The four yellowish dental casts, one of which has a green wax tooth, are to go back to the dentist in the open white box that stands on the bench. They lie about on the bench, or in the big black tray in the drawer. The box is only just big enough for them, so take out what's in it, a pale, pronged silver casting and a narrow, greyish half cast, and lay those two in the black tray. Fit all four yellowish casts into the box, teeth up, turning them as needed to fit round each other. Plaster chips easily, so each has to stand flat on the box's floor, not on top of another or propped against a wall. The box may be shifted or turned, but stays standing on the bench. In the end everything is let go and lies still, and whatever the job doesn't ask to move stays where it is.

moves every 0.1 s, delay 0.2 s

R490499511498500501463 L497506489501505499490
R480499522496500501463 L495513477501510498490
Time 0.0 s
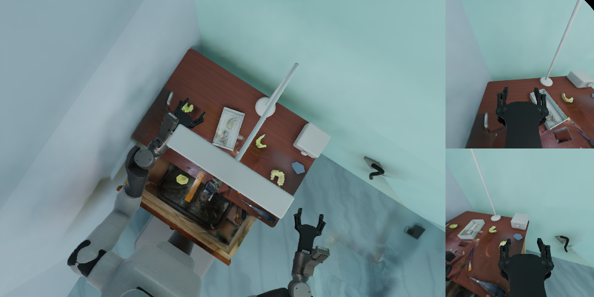C587 R582751208528528592596501471072e513774103 L479748306562526574576501435072e400776201

R474496529496499501476 L491518473501510499493
R483496519498499501494 L493512484501506500500
R483496519498499500500 L494513483501506500500
R480499523496500501500 L494514475502510498500
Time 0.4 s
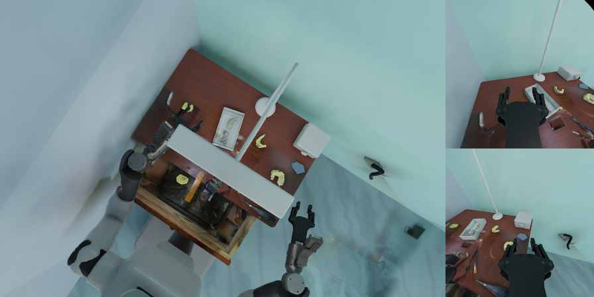C587 R575751216527533590596502471036e515775108 L477752298571523566568501427063e391776195

R473496529496498501500 L492519471501511499500
R483496519 L493514483500506500500
R483496519498499501500 L494513482500506500500
R480499523496500502500 L494515474501510498500
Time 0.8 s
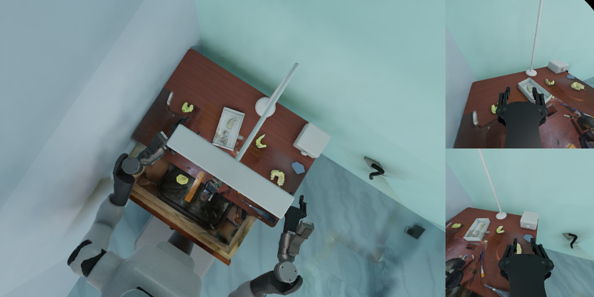C587 R567750226526538589596501472036e517775116 L475758288580520556558501418062e381775187

R474497529496499501500 L491520471501511499500
R484500517495500501500e553478486 L493516483500506500500
R483503518492500501500e551476498 L494517483499505500500
R477505525492500501500e540479515 L494519475500508499500
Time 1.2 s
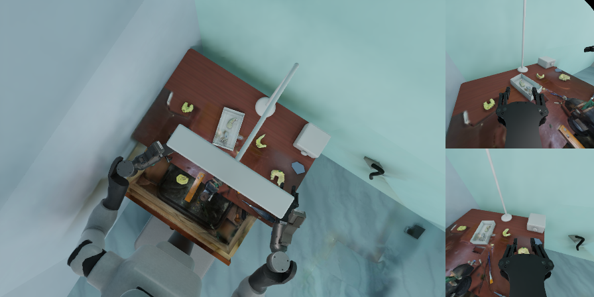C587 R560749233525540588596503472036e523773120 L473763279587517546547501412062e374773182

R474503529493499500500e527484528 L491524472499509500500
R483500519496499499500 L493516484499505500500
R484499519497499500500 L494516485499503501500
R479501524496500502500e507491530 L493520477499504501500
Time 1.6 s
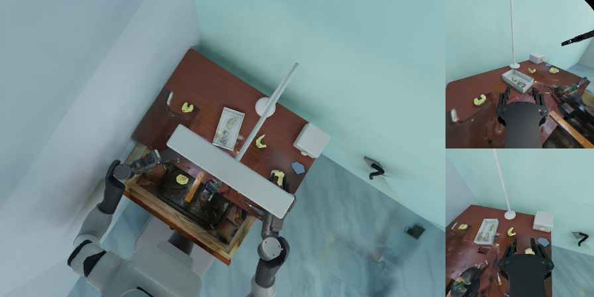C587 R552750243525549584596501471036e536766126 L471770269592516536537501407062e368770176

R475500528495499501500 L492525473499504501500
R485499518497499500500 L494517484
R484499518497499501500e503492522 L492513482499502500500
R481500523496500501500e501489530 L488511474
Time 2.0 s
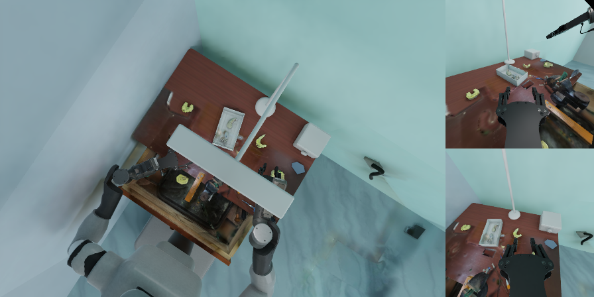C587 R545750251524554581596501471036e537764136 L469776261593517532533501405062e365767170

R475498528496499501500 L485514470499502500500
R484500518497499501500 L491509481
R484503518497500501500e505487518 L489505481
R481507523495500501500e506483523 L485503474501501499500
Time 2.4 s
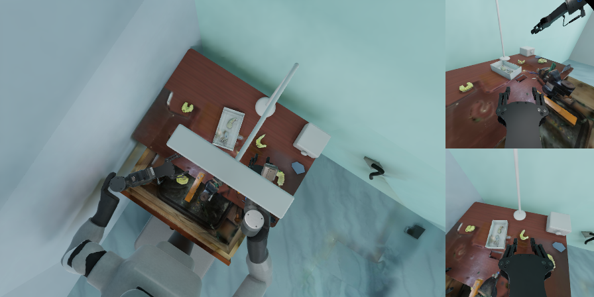C587 R536750260522559578596501472036e536760149 L464781251594517529529500404062e362762161

R477507526495499500500 L482506469
R486504516 L488504482
R487510515497500500500e506487511 L488508483499501502500
R485517520496500500500e507483514 L485512478500502503500
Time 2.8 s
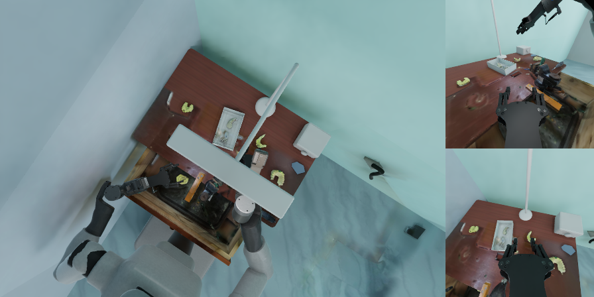C587 R530752268521563575596501472036e535756156 L459782242595515528529501404062e359757154

R481521522495499500500 L483516473499502504500
R488514513 L489510483
R489515512498500501500e504488509 L492515488499501505500
R487521517497500501500e504485512 L492522488500501509500
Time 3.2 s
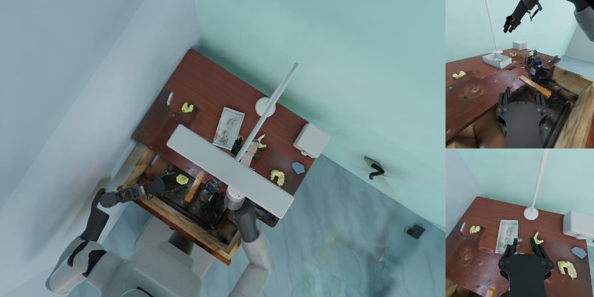C587 R523759275520567571596500473036e535751162 L453787233595519526526501403062e356750148

R485527519496500499500 L491526486499501511500
R490516512 L495515490499501506500
R490517510497499500500 L497513494499500506500
R489523515497500501500e496490512 L497518494499499510500
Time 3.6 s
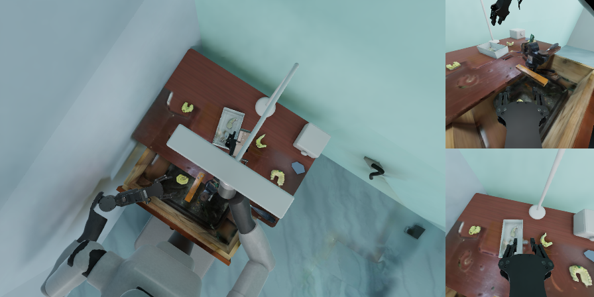C587 R518767281520570569596500472036e534747166 L450795230592530525525504403062e355748145

R486527516497500501500e494489514 L498518493499499510500
R492518511 L500510495499500506500
R494514508498500499500 L501508497499500505500
R494514508 L500509498500500506500
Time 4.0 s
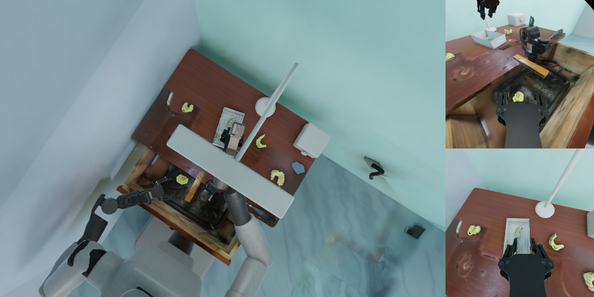C587 R513776287518572566596501473036e531745171 L449802227587543525525506403062e355746145

R493513508499500500500 L501507498500500505500
R495511506 L501505498499500504500
R496509506499500500500e500491506 L501504498499500503500
R497507505e501490506 L501503499500500502500
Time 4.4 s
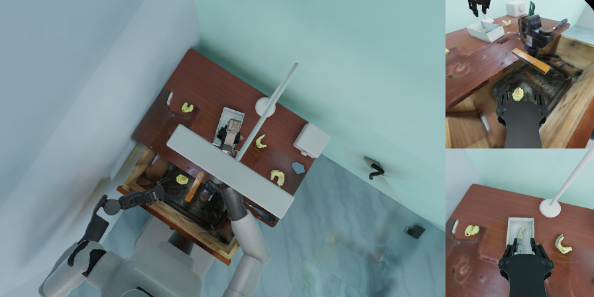C587 R511781289519573565596500473036e529744173 L448805227583549525525508403062e355746145

R499505504 L502503499500500502500
R497505503499500500500 L501503499500500502500
R497506503 L501502499500500502500
R497505504 L501503499500499502500
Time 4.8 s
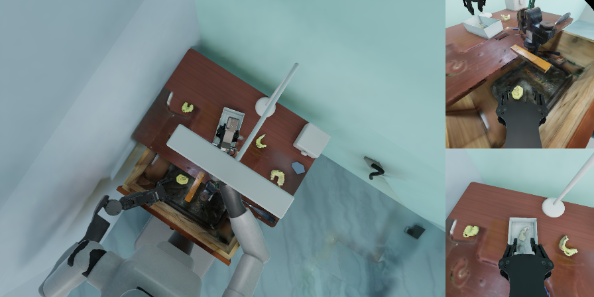C587 R509784291519574564596500472036e528742175 L448807226581552525525508403062e355746145

R498504503 L501501499
Re503493503
Re504493502
R503499500
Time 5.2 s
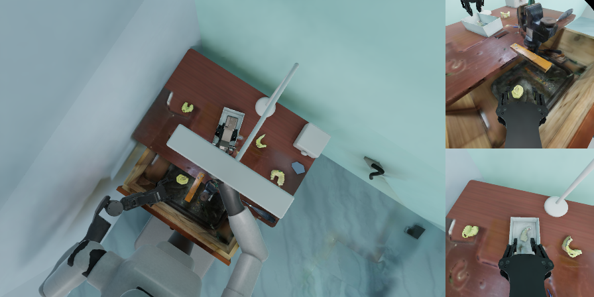C587 R508786292518575564596500473036e527741176 L449808226580554526525509404062e355746145

hold
hold
hold
hold
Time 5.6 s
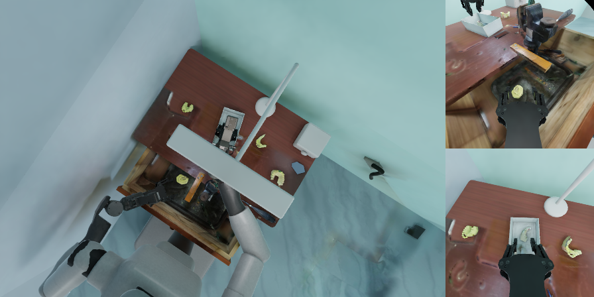C587 R509786292519575564596500472036e528740177 L449808226580554526525509404062e355746145

R502510508499499500500 L502512501498500508500
R505521516 L503521501497501515500
R507516511 L506510502499501508500
R505512505 L506510505497501507500
R501511505 L504517507495501511500
R501512504 L506513509496502509500
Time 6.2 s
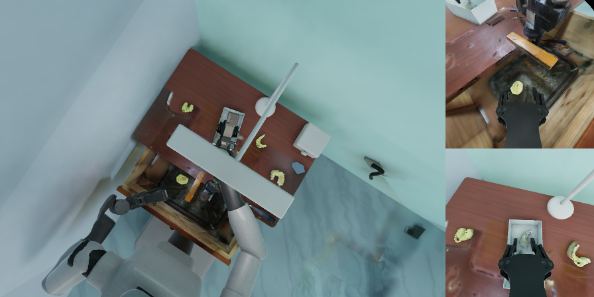C587 R510792296518575563596500473036e525738179 L449815226571567523524508403062e355750149

R502509502 L505509509496502506500
R501507500 L503508509497502505500
R500506500e503496501 L502507508498501504500
R499506500e503496501 L501506507498501503500
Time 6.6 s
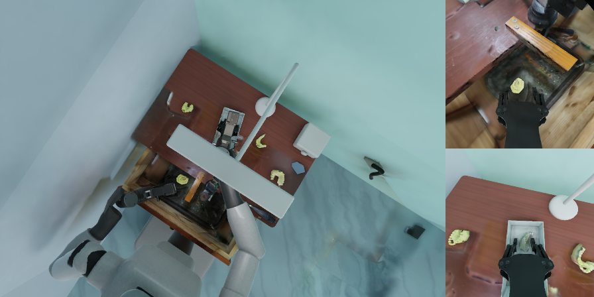C587 R510795298518575564596500473036e523738180 L450820229562576517522504402062e356757158

R502503500 L501505506497501503500
R502504500 L501506506497501503500
R501504500 L501505506498501503500
R501504500 L500505505499500503500
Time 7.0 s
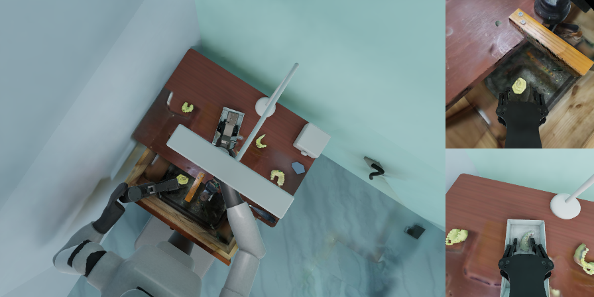C587 R510797298518575564596500473036e524737180 L451822231559580513521501402062e357760164

R499502500500499500464 L500502503
R500501499500499500464
R501501499500500500479
R500501500500500500480
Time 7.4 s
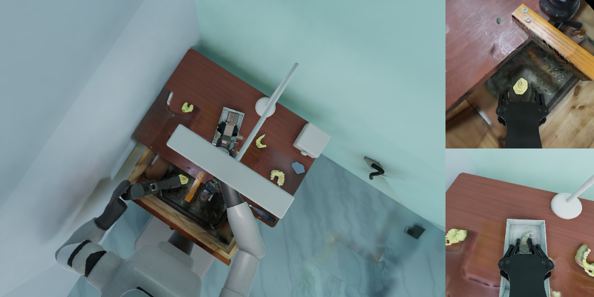C587 R510798298517575564597500474022e523737180 L451824233557582512520500402062e358762168

R499500500500500500480
R500500500500500500480
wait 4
R500489500
R500478500
R500471502
R500471501
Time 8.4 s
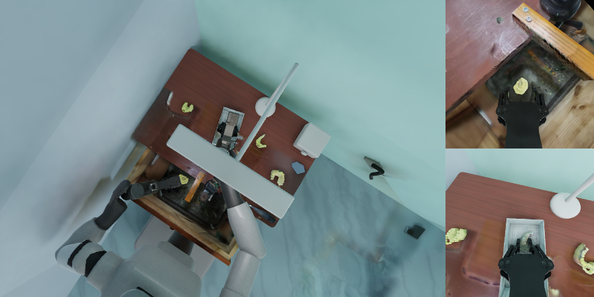C587 R510796297518575563597499474021e525737180 L451824233556582512520500402062e358762168

R502476488500496502490
R504480475500491504490
R507484472501491504490
R504491470501490505490
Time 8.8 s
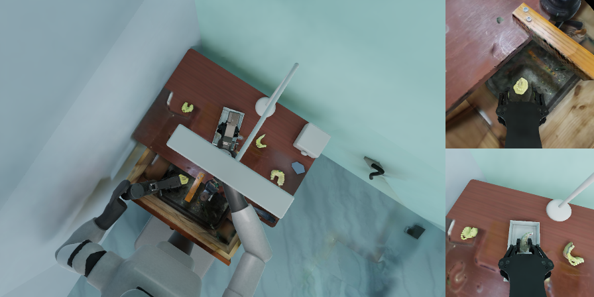C587 R511786294513576564598501478021e531735177 L451824233556582512520500402062e358762168

R503497467500489505490
R507500465499490505490
R503499479500494503490
R506499480500494503490
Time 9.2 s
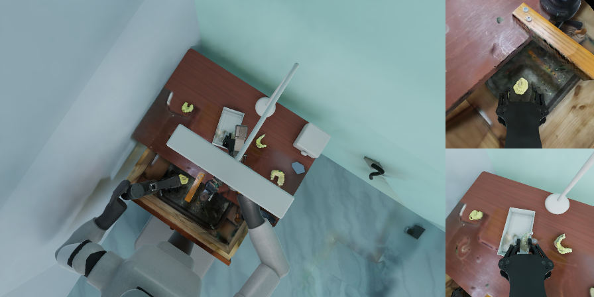C587 R513784281499576565599508493021e545737165 L451824233556582512520500402062e358762168

R508499472500491504490
R517501466499491503490
R508500479499495502490
R510499481500496501490
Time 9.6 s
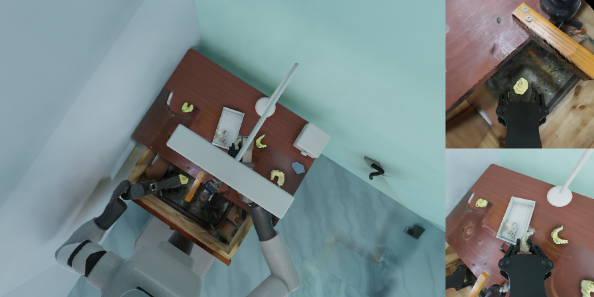C587 R516784270487576563599513504021e553736154 L451824233556582512520500402062e358762168

R513498474500493503490
R522501469499493502490
R512500482499496501490
R510499481500497501490
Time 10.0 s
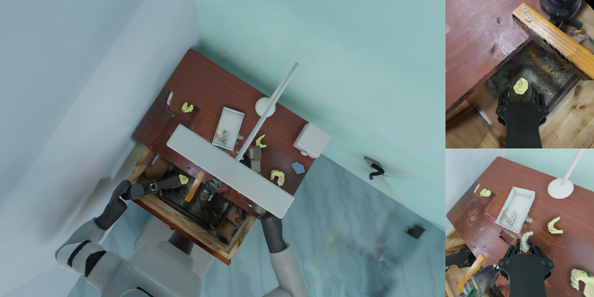C587 R521784260479576561598517513021e559734144 L451824233556582512520500402062e358762168

R511498473500494502490
R519500468500495501490
R507500468501496501490
R496501466501496501490
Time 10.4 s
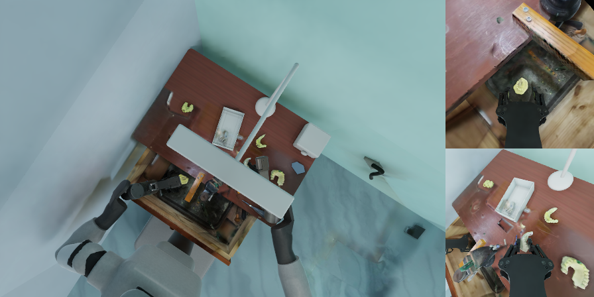C587 R526784250472576559596520519021e564730133 L451824233556582512520500402062e358762168

R489502464501495501490
R486502466502497501490
R482503468502498501490
R479504468501497501490
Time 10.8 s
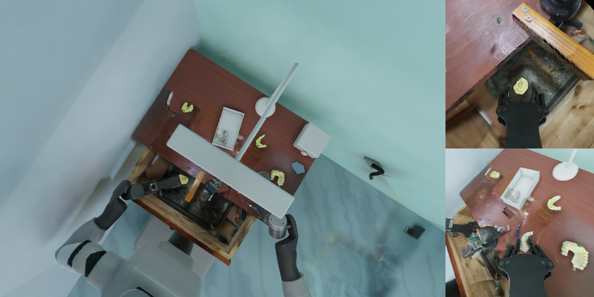C587 R525784236468574559595520525021e566727120 L451824233556582512520500402062e358762168

R487502481
R487502482501499500490
R482502477503499500490
R475504471
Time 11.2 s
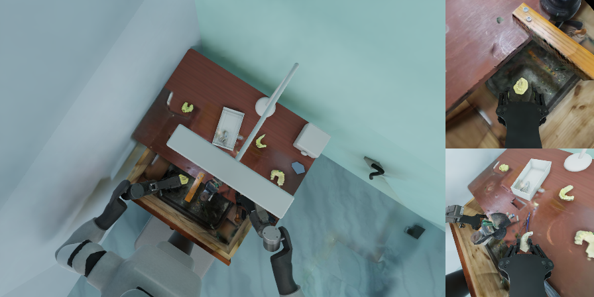C587 R519785226466573560594521528021e566726111 L451824233556582512520500402062e358762168

R484502482
R484503483501499501490
R481506479503500500490
R474510472
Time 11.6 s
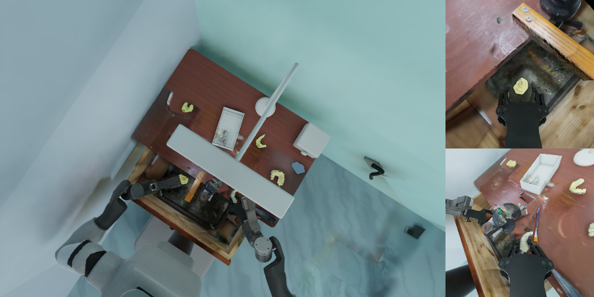C587 R512786217465571561593520530021e565724104 L451824233556582512520500402062e358762168

R483505483
R486511486501501499490e495506491
R485519484503503498490e494509489
R477523478502502499490
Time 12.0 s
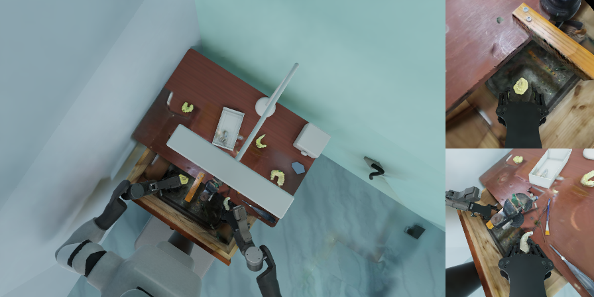C587 R505789209466570563594519530021e563724099 L451824233556582512520500402062e358762168

R484529484501504497490
R488534491501506497490
R490536493501506497490
R495537497500507496490
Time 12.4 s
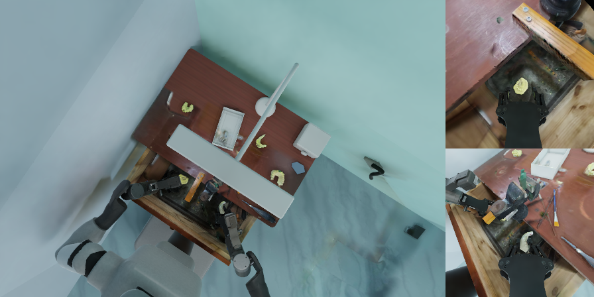C587 R499799204473568568596513525021e561729097 L451824233556582512520500402062e358762168

R500537502500507496490
R501537505500507496490
R501523502500505497490e490519502
R502521504500504498490e489519502
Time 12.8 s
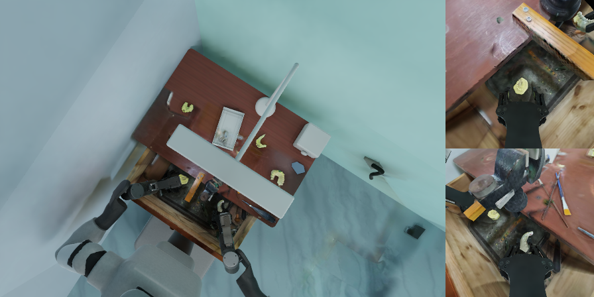C587 R498814204485569571599506515021e558739100 L451824233556582512520500402062e358762168

R507526509500506496490
R508528509500507496490
R505522507500505497490
R502519502
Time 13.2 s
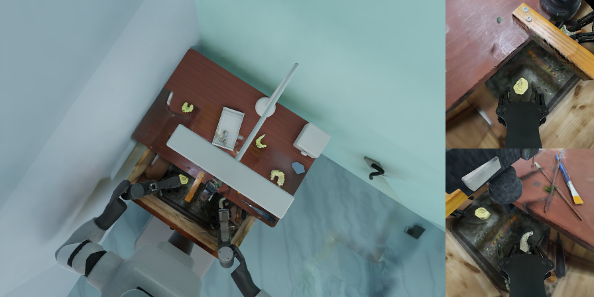C587 R499824207494569572600502507021e553747103 L451824233556582512520500402062e358762168

R501515501
R501513500
R500511500
R499509500
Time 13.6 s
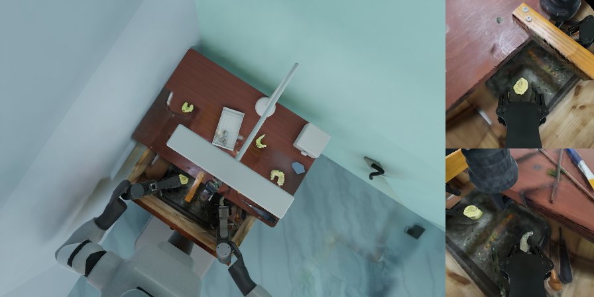C587 R500832208498569572600500504021e550752105 L451824233556582512520500402062e358762168

R500505500
R500504500
R500506500
R500507500
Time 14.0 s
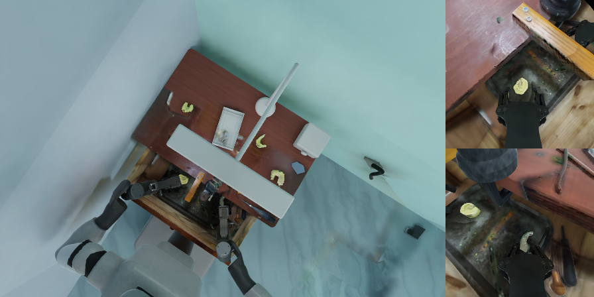C587 R500834208498569572600500504021e550753106 L451824233556582512520500402062e358762168

R500507500
R500504501
hold
hold
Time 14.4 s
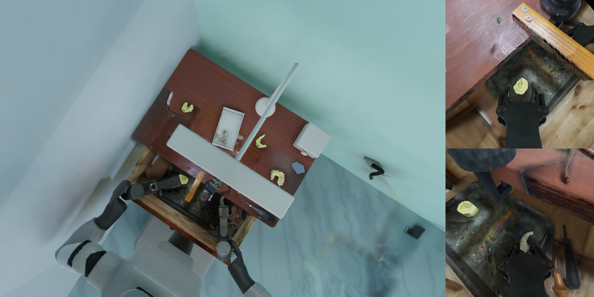C587 R500837208498569572600500504021e549753106 L451824233556582512520500402062e358762168

hold
R500500501500500500514
R500500500500500500508
R500500500500500500506
hold
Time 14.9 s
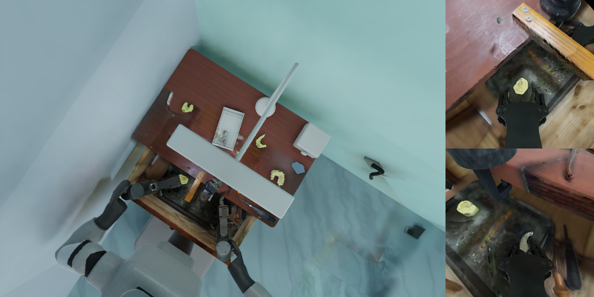C587 R500837208498569572600500504026e549753106 L451824233556582512520500402062e358762168

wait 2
R500487500
R500474500
R500457499500497503500
R499447496499493505500
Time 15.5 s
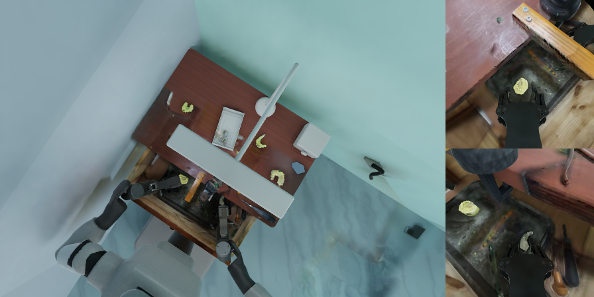C587 R500834207497570571600500504029e550752105 L451824233556582512520500402062e358762168

R500442495499490506500
R498442494498489508500
R502443496498489507500e512466483
R504442500498489506500e508469485
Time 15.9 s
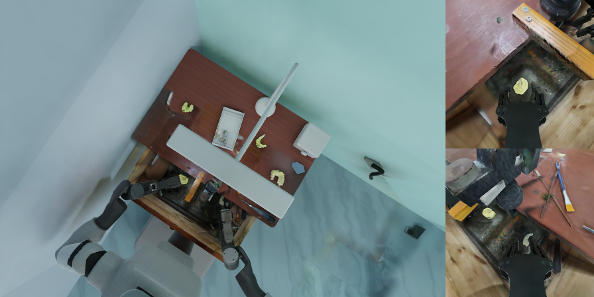C587 R499814204483572568598509515029e557740100 L451824233556582512520500402062e358762168

R512446510497494505500
R518448520497498502500
R524456531498502499500
R527463539499506497500
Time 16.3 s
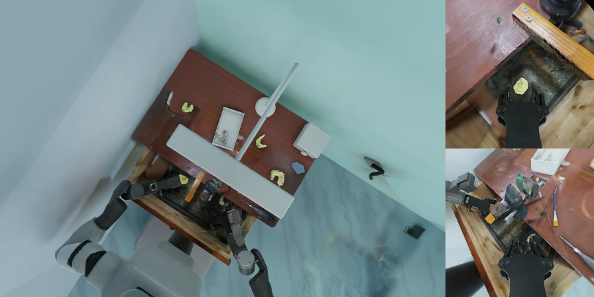C587 R501793205468574560595520526029e561729097 L451824233556582512520500402062e358762168

R526475537498507496500
R522482533499507496500
R520486531499507496500
R512492518499504497500
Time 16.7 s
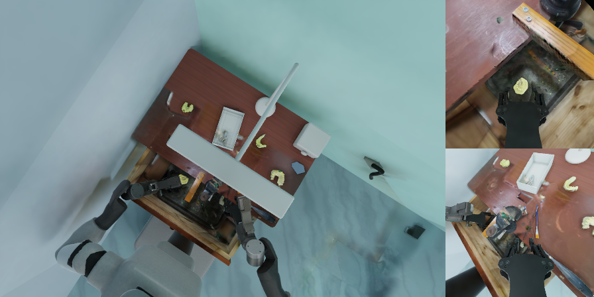C587 R512780220477577559597517516029e563731109 L451824233556582512520500402062e358762168

R509492520499504497500
R510491527497506497500
R511488534497507497500
R507493520499504498500
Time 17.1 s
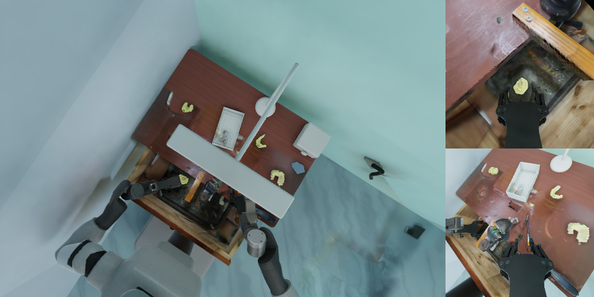C587 R517777228484580558599513509029e563733118 L451824233556582512520500402062e358762168

R501495521498504498500e500491526
R498495529496506498500e498489540
R497492536497506497500
R490496533497505498500
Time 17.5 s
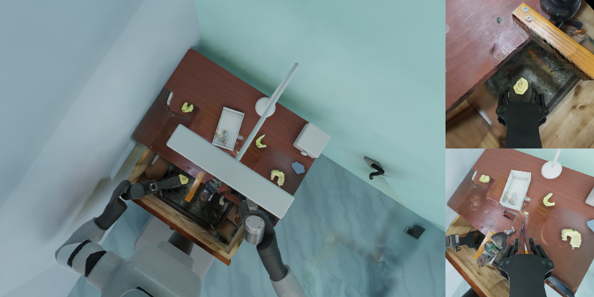C587 R518773240492583555599510499029e562733135 L451824233556582512520500402062e358762168

R482499530497504500500
R480500529497504500500e487485540
R490500517498503499500e495482523
R494503518499502498500
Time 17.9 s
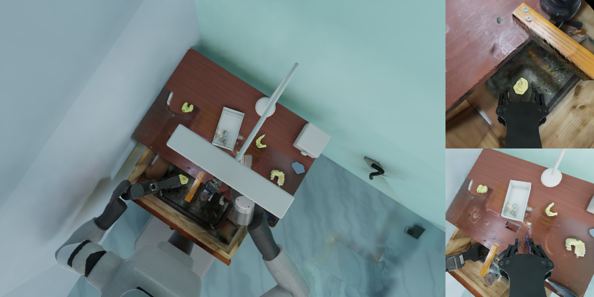C587 R513772251496585553599510493029e558731150 L451824233556582512520500402062e358762168

R490509526498503498500
R485511531498504498500
R490513532498504498500e479492531
R494516531498504497500e479491528
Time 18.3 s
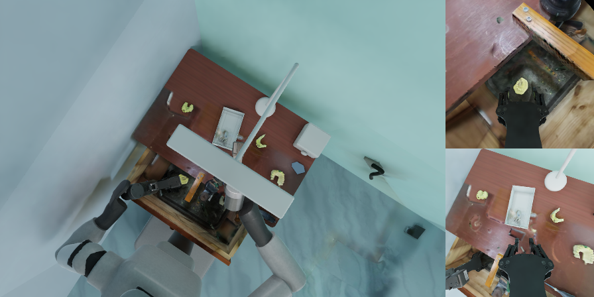C587 R508774261499586551599508489029e553727161 L451824233556582512520500402062e358762168

R498515528499504496500
R497511517499503498500
R500510514
R501510515500502498500
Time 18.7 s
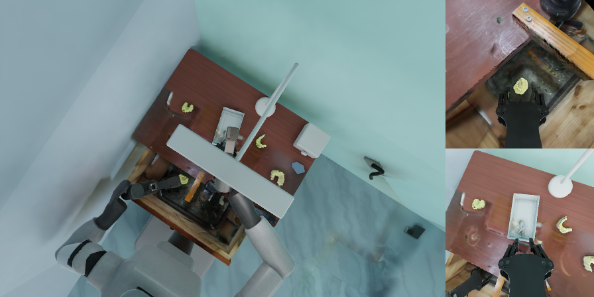C587 R505780273505587549598504483029e543725173 L451824233556582512520500402062e358762168

R500510513e489494511
R499508510e491492509
R503506509500502498500
R501505507
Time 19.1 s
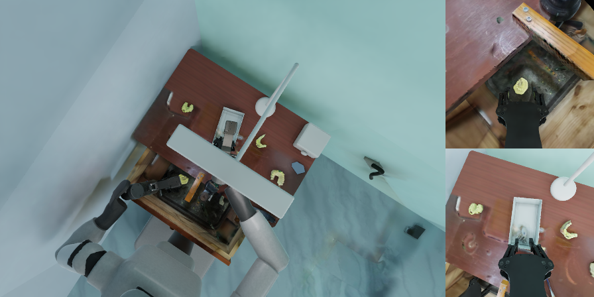C587 R505784278507587549598503481029e539724176 L451824233556582512520500402062e358762168

R499504506
R501504506
R501505505499501499500
R500505505
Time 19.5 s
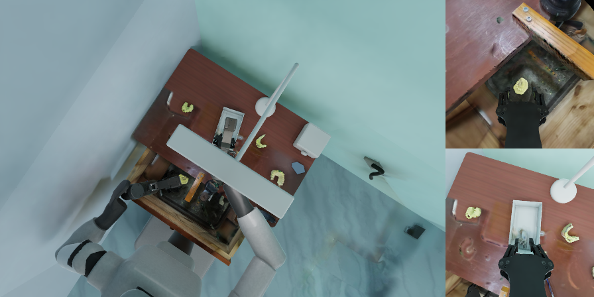C587 R505786282509587549598501480029e536724179 L451824233556582512520500402062e358762168

R500503503
hold
hold
hold
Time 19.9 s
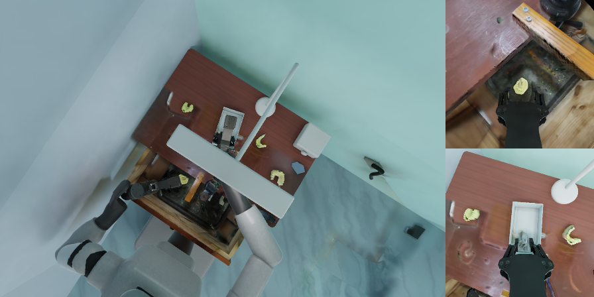C587 R505787283510587548598501479029e534724180 L451824233556582512520500402062e358762168

hold
R500510502
R500517504
R500516501
R500513501
R500512501
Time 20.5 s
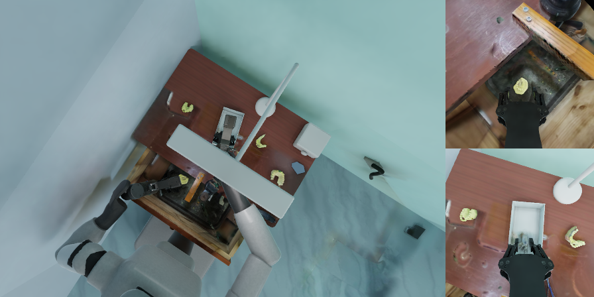C587 R505792284510587548598500479029e533725181 L451824233556582512520500402062e358762168

R500512500
R500507500
R500506500
R500507500
